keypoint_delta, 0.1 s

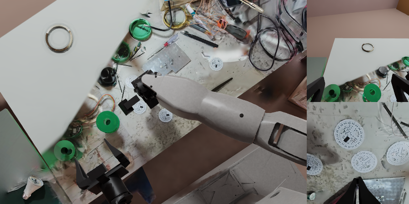R -4 1431 178, 1 100 0, -60 0 80, 3. L -152 1169 -12, -52 35 78, 82 -3 56, 90. Camera 1485, 1 99 10, 100 -1 0

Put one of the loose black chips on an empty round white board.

R490510509497501502502501494 L500500500496500497504500502
